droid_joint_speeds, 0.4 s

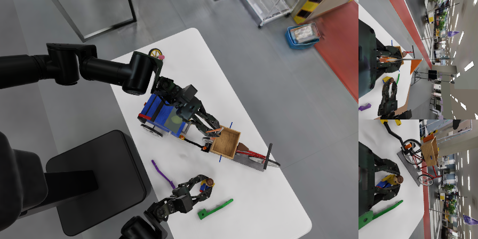R joints 4 -32 15 -103 -40 17 -23, 530 -291 75, 89 -3 -45, -5 -100 -3, 35. L joints -52 17 -50 -79 36 28 -23, 616 -125 262, 44 -83 -33, -88 -47 0, 5. Camera 449 -166 899, 10 22 -97, 91 -42 0

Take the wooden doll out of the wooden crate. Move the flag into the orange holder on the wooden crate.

[0.00, 0.00, 0.00, 0.00, 0.00, 0.00, 0.00, 1.00, -0.03, 0.03, -0.11, 0.06, 0.08, -0.10, 0.04, 1.00]
